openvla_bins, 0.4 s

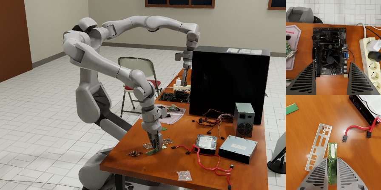R 72 265 1576, 19 86 48, 67 25 -70, 27. L 293 -94 2245, -14 92 38, 29 -32 90, 102. Camera 807, 0 -94 -34

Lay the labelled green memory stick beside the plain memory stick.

128 127 128 127 128 128 46 128 128 128 128 128 128 218
